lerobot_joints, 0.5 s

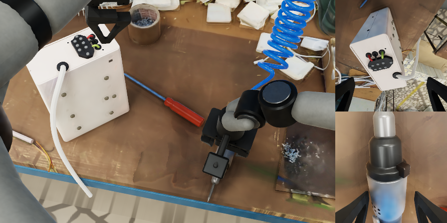R joints -49 33 -76 -92 -39 -4 -65, 402 -56 28, 1 0 -100, 50 87 0, 55. L joints -85 32 -69 -80 -9 45 -93, 526 170 332, -2 17 -99, -100 -10 0, 89. Camera 24 117 862, 50 -6 -86, -12 -99 0
{"right_j1.pos": -49.0, "right_j2.pos": 32.9, "right_j3.pos": -75.7, "right_j4.pos": -91.9, "right_j5.pos": -39.2, "right_j6.pos": -3.6, "right_j7.pos": -65.1, "right_grip.pos": 62, "left_j1.pos": -84.8, "left_j2.pos": 32.2, "left_j3.pos": -68.6, "left_j4.pos": -80.5, "left_j5.pos": -9.3, "left_j6.pos": 44.9, "left_j7.pos": -92.7, "left_grip.pos": 99}

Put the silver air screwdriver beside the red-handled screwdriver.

{"right_j1.pos": -49.0, "right_j2.pos": 33.0, "right_j3.pos": -76.1, "right_j4.pos": -92.1, "right_j5.pos": -39.4, "right_j6.pos": -3.8, "right_j7.pos": -64.8, "right_grip.pos": 0, "left_j1.pos": -84.8, "left_j2.pos": 32.2, "left_j3.pos": -68.6, "left_j4.pos": -80.5, "left_j5.pos": -9.3, "left_j6.pos": 44.9, "left_j7.pos": -92.7, "left_grip.pos": 99}
